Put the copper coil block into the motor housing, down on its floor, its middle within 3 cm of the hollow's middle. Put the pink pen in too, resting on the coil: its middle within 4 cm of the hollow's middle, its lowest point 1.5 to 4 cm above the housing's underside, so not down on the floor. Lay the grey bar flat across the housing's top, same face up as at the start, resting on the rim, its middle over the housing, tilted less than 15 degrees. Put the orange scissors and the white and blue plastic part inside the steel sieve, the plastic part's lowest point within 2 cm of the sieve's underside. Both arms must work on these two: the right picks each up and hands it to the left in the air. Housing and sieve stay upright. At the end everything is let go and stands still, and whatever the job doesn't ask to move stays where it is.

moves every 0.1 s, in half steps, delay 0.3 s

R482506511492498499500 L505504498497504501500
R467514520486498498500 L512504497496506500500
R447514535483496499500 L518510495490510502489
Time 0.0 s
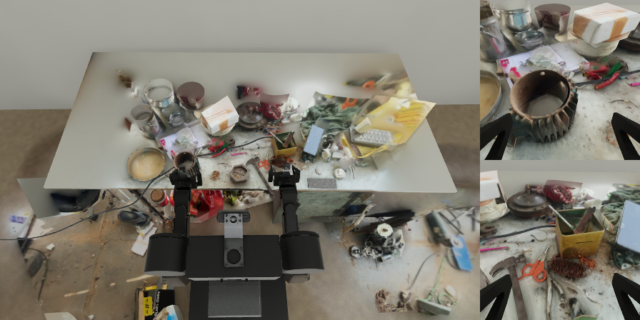C562 R553787396497536593600499503099e568798279 L438790393498540592600501502099e429798276

R441520539480496500500 L527514493486516502489
R441526539478496499500 L529514493485518504495
R441526539477496498500 L527512493487518505500
R441526539477496498500 L530510496488518503491
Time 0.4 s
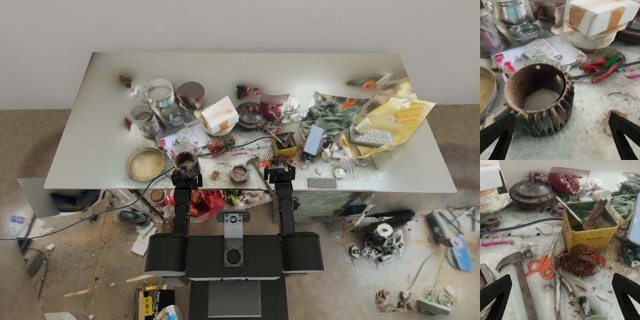C562 R546789399496546589600498505099e564798287 L441793392501546589600502498091e428798276

R440524541478496499500 L528508497488518503491
R439526538477494498500e480486568 L529506500488518501495
R439528538477494498500e486482570 L528508502489518504500
R443526540477494496500 L528512502488518503491
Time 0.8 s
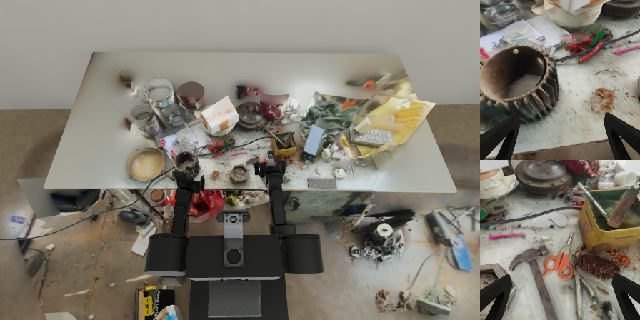C562 R535793407495560580600498508099e558798300 L446797389510557582599503486081e424797277

R442530537475496497500 L529514500486518502491
R435528537477496498500 L526512501487516505500
R438528536477494496500e481470571 L526514501487518505500
R442530535476496496500e489464574 L529514500486518502493
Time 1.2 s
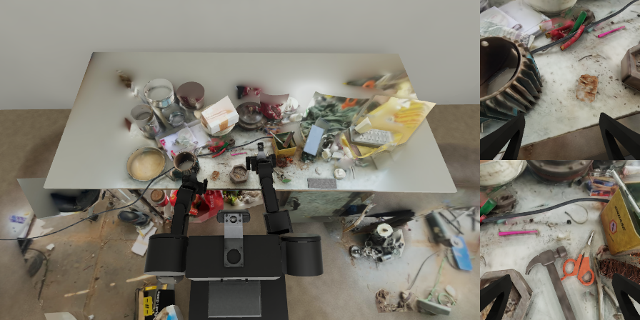C562 R525797414493572569599499511099e553794313 L452801387519565574596503474071e422796280

R444530536476494496500 L523516502486516502493
R450532537475496497500 L526520510490514502500
R440532532474494499500 L522524519492510503500
R459524519483496499500e489468548 L512516517495506502500
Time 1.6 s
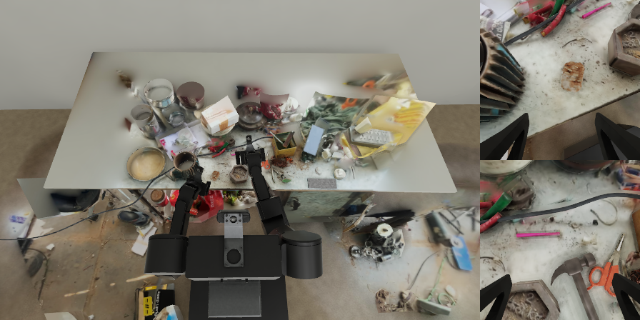C562 R513801419493581558599499514099e549789325 L456804385524573565593502464066e420795283

R476530515490498498500e505472537 L510514518
R490538517492498494500 L511514518
R500544520489500495500 L511516518
R498530514493500497500 L510508518
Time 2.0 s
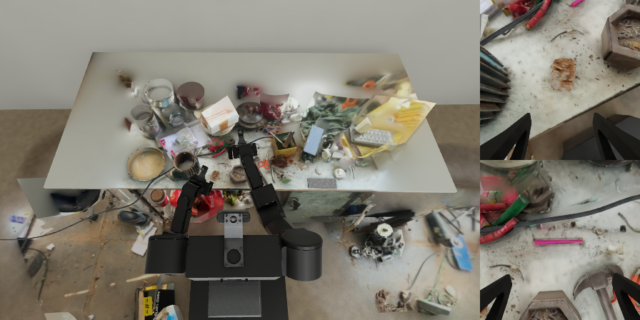C562 R502804426490588546599502517099e543781337 L460809386527577558591500457062e419795288

R498524510 L510504518
R494522508e512486517 L510502516
R493520506e514486517 L510502516
R505516509502498495500 L511500514
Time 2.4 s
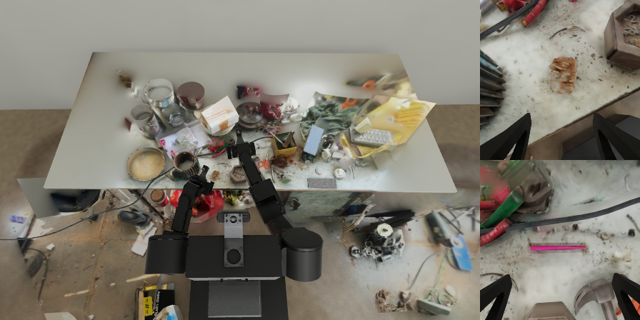C562 R502810429493590542599500517099e543778341 L460812387527578557590500457062e419795289

R519520511 L511500514
R516524507 L513498515
R512518508 L511500514
R508510506e514488513 L510496511
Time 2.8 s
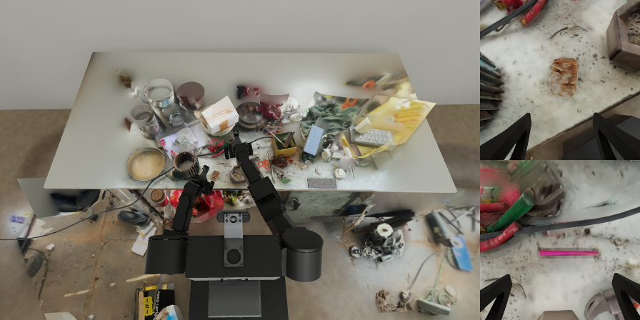C562 R499813430491590542598501518099e543776343 L461814388527578557590500457062e420795290

R507504503e512490512 L508494510
R515502507501500494500 L508494510
R515504505 L508494510
R514504504 L509494509
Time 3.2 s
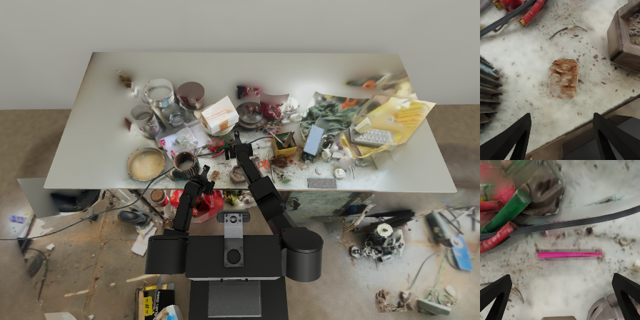C562 R499815430490591541598503517099e544775344 L461815389527578557590500457062e420795290

R510502502 L507494508
R508502501 L505498504
R505502502
hold
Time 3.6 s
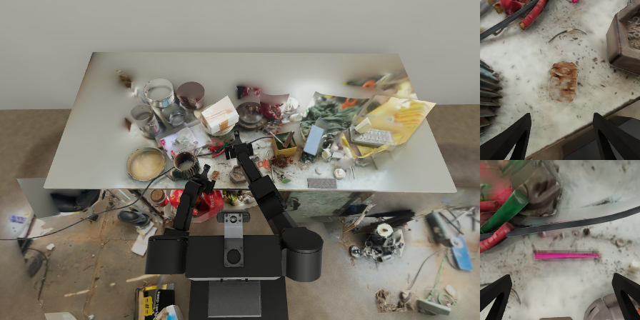C562 R499815431492591541598501518099e545775345 L462814390528577557590500457062e420795291

hold
hold
hold
R499514506 L503508508500510500500
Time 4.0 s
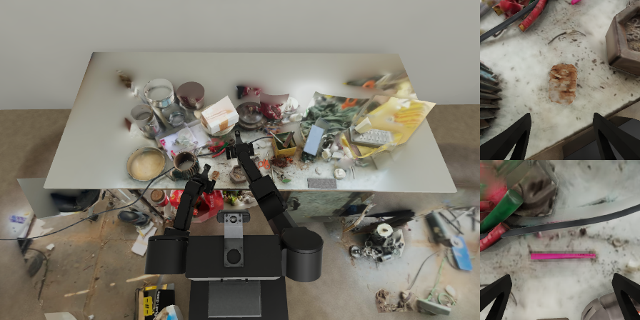C562 R500816431492591541599501517099e545774345 L462814390528577557590500457062e420795292

R500528515 L506518516500518500500
R499536513 L501528522497518501500
R493536506 L491532520497514503500
R489528504 L491530516497510503500
R484520502e493484515 L493524510497508501500
R481512503e495484515 L494518508
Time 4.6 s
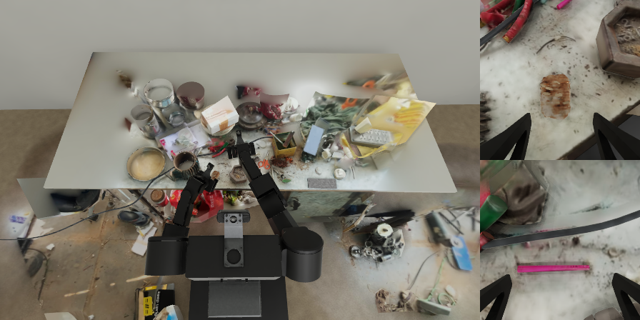C562 R503820435495590543599498517099e545773347 L466817394534576555584501446062e419794296

R489510504 L490516507
R490514502 L493514506
R489516500 L497514507
R488516497 L499514508
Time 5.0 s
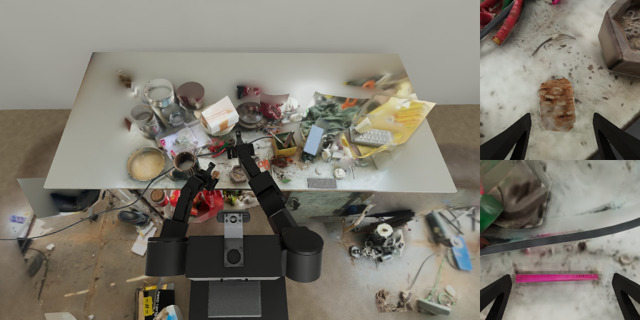C562 R501823436493591542599500517099e544770349 L466820396537577553582501442062e417793299

R486518492 L498510505
R486518487 L496508500
R486518487 L496502500
R486516487 L496502498
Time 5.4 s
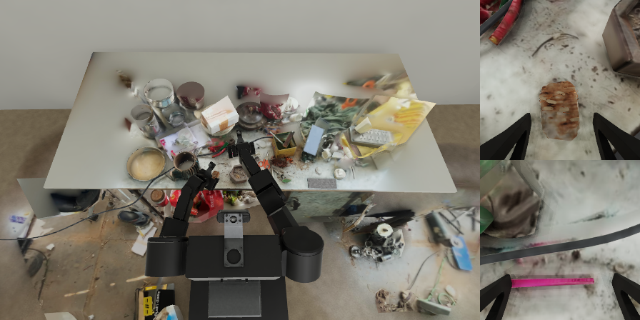C562 R503824438494590543599499516099e544768351 L467823398537577552582500442062e417792301

R487516485 L496500500
R487514485 L496500500
R488512488
R487512490 L496500500
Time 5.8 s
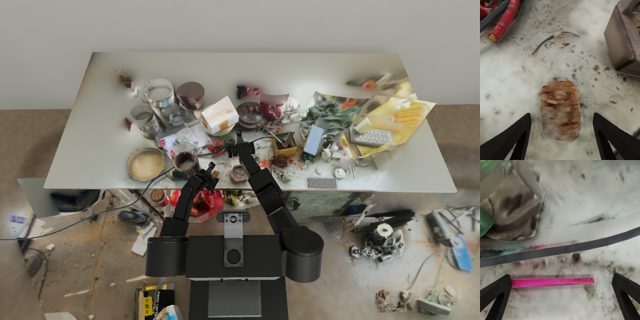C562 R503824439494590544599498516099e543768352 L466823398537577552582500442062e417792301

R492510490
R495510491
R501510494
R501510494
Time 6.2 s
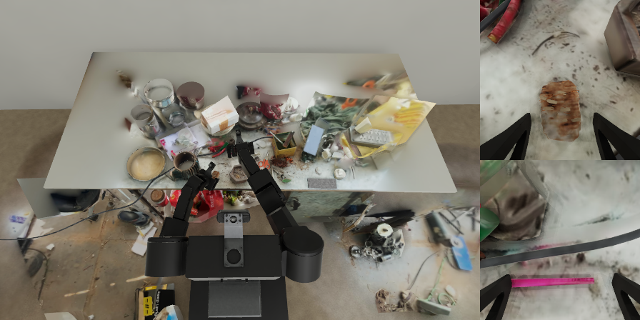C562 R501824439493590544599499517099e543768352 L466823398537577552582500442062e417792301

R500490491
R499472488
R491460487504496502500
R482448487508494501500
R493452501511496500500
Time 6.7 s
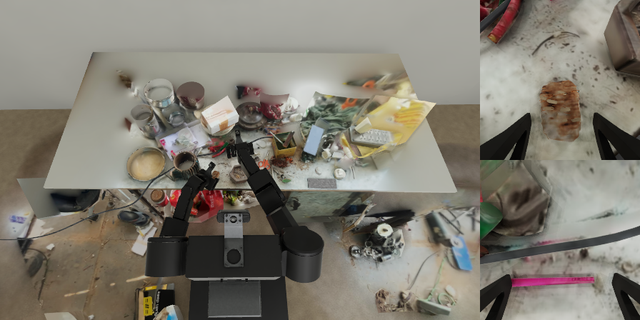C562 R501824438493591541599500517099e543768352 L466823398537577552582500442062e417792301

R501466512511498500500
R509480513507500499500e515494507
R512484512505500498500e515494507
R512480512508498497500
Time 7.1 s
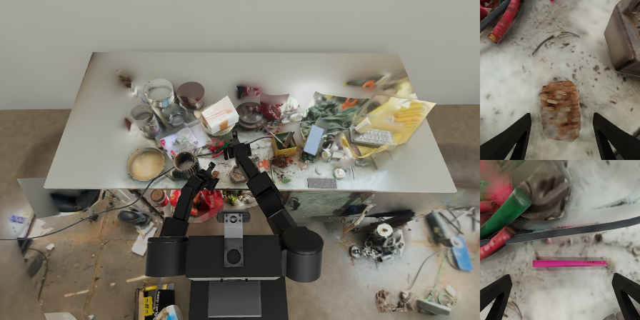C562 R497820433491592539598502519099e543771349 L466823398537577552582500442062e417792301

R509482513507500499500
R506480511
R501488507
R500492504
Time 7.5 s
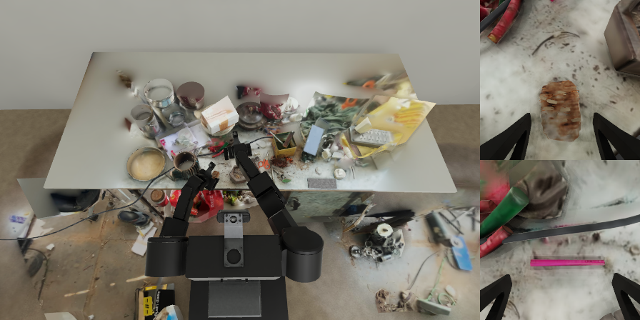C562 R498820433492591540598501519099e544771349 L466823398537577552582500442062e417792301

hold
hold
hold
hold
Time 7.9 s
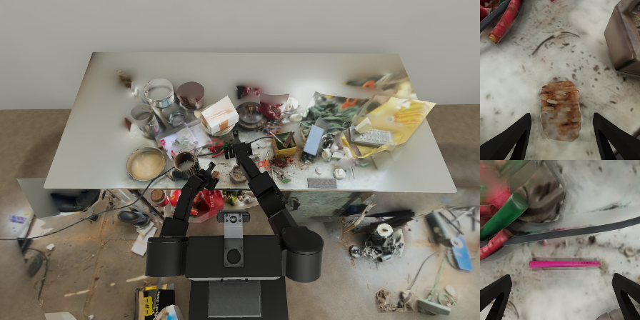C562 R498819433492591541598501519099e545771349 L466823398537577552582500442062e417792301

R501506503
R502512505
R505516504
R505522502
R503522503
R501522503496504500500
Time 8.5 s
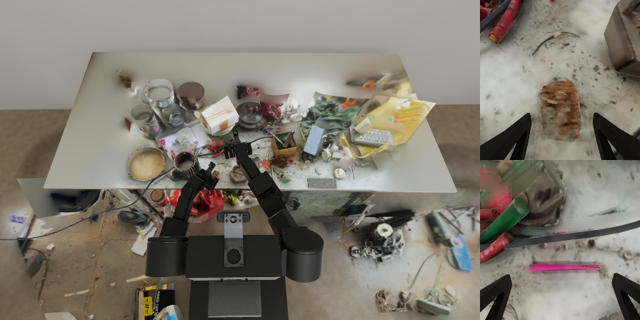C562 R498819434491590543598500519099e545771349 L466823398537577552582500442062e417792301

R499514502
R495510498e500490511
R490504498e499490508
hold
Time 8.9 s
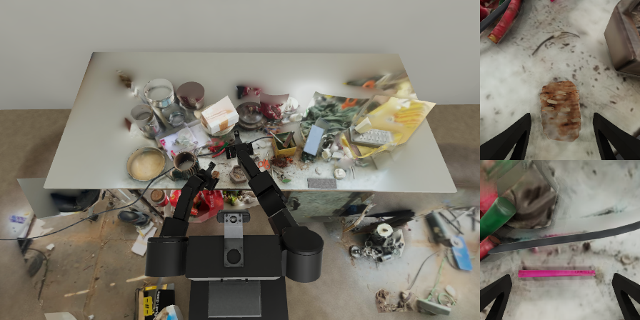C562 R500822436493590543598499518099e545770350 L466823398537577552582500442062e417792301

hold
hold
hold
hold
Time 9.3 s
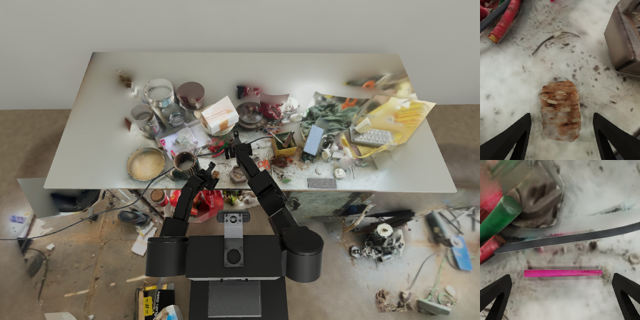C562 R498822435492591542598501518099e545769351 L466823398537577552582500442062e417792301

hold
hold
hold
R499506502
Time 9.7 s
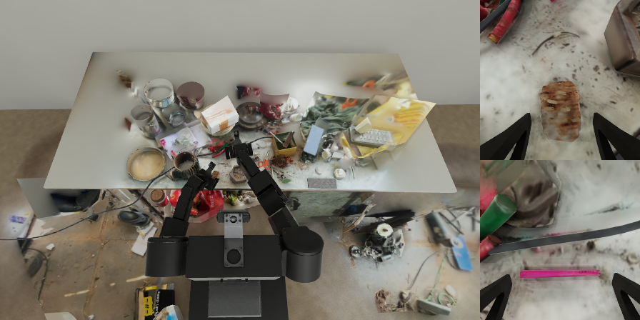C562 R499823435492591541598500517099e544768351 L466823398537577552582500442062e417792301

R498512505
R495514502
R489514500
R484514502
R487518499
R493518492
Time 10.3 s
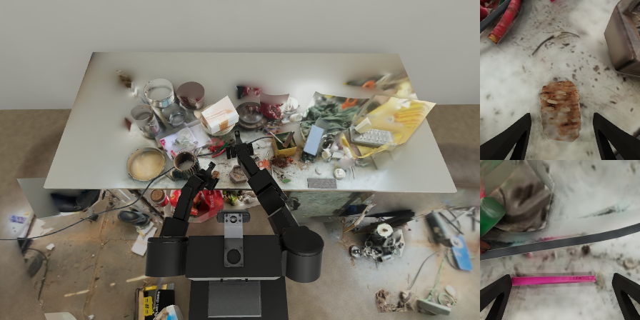C562 R500824437494590542599499517099e544767352 L466823398537577552582500442062e417792301

R497518488e501496503
R496516489e504498502
R502514490
R502510495
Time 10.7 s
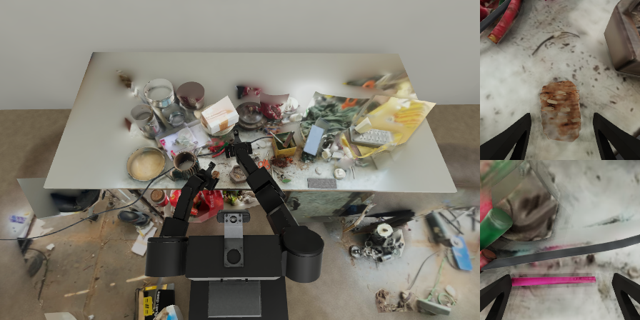C562 R498824438492590543599500517099e542765353 L466823398537577552582500442062e417792301

R500504496
R500506496
hold
hold
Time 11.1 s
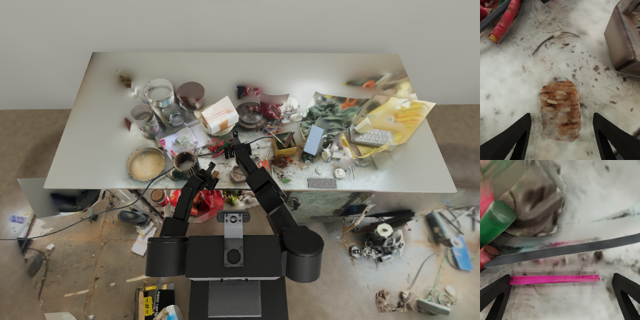C562 R498826437492591542598501517099e542765354 L466823398537577552582500442062e417792301

R501506498
R501506498
R501506498
R500504500
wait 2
R499504497
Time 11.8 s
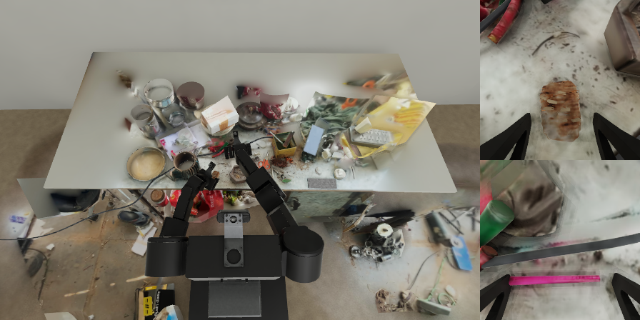C562 R498826437492591542599500517099e542765354 L466823398537577552582500442062e417792301

R499504497
R501504498
hold
R499502502
R498500504
R499504502498498499470 L500500500500500500460
R502506501498500499470 L501500498500500500460
R503506497498500499483 L500500500500500500460
R500506496498500499486 L500500500500500500462
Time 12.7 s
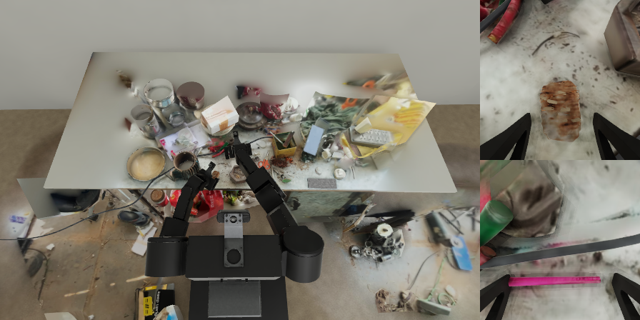C562 R498826438492591542598500518093e542765354 L466823398537577552582500442054e417792301

R501504498500500500486 L500500500500500500462
R499504497500500500486 L500500500500500500462
R500474489 L498468499497498501490
R500442480 L497436501496496500490
